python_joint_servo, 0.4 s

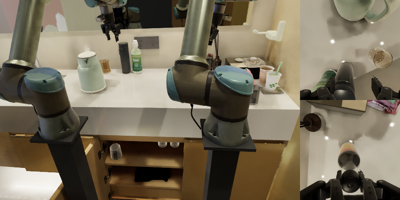R joints 74 -57 75 -105 -81 -115, 707 -330 233, -2 17 -99, -99 -17 0, 33. L joints 79 -54 70 -112 -92 15, 759 285 254, 9 -4 -99, 44 90 0, 67. Camera -611 -143 592, 86 13 -50, 12 -99 -6
right.servo_j([1.294, -0.993, 1.310, -1.827, -1.412, -2.010])
right.gripper.move(0.033)
left.servo_j([1.376, -0.950, 1.223, -1.949, -1.611, 0.268])
left.gripper.move(0.067)

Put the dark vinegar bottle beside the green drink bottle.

right.servo_j([1.294, -1.009, 1.283, -1.782, -1.412, -2.014])
right.gripper.move(0.000)
left.servo_j([1.485, -1.017, 1.236, -1.670, -1.602, -0.158])
left.gripper.move(0.040)
